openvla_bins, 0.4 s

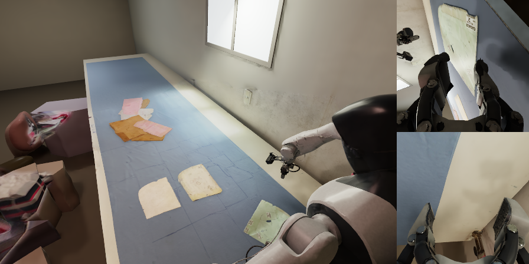R 568 266 1347, 16 70 70, 60 -63 49, 92. L 352 571 1006, 58 0 82, -29 93 21, 33. Camera 1077, 0 -83 -55

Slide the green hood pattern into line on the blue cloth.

145 89 148 128 130 129 225 141 132 129 128 131 131 71
